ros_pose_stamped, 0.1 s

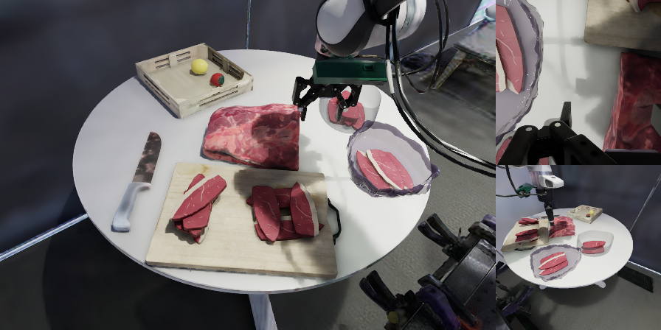R 592 -26 146, -2 3 -100, 60 80 1, 80. Camera 227 501 606, 54 -46 -71, -62 -78 3
pose: {position: {x: 0.5916, y: -0.0258, z: 0.1458}, orientation: {x: -0.314, y: -0.949, z: -0.009, w: 0.014}}
gripper: {position: 0.0798}

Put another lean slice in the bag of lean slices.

pose: {position: {x: 0.5808, y: 0.0117, z: 0.1498}, orientation: {x: -0.309, y: -0.951, z: 0.000, w: 0.003}}
gripper: {position: 0.0796}
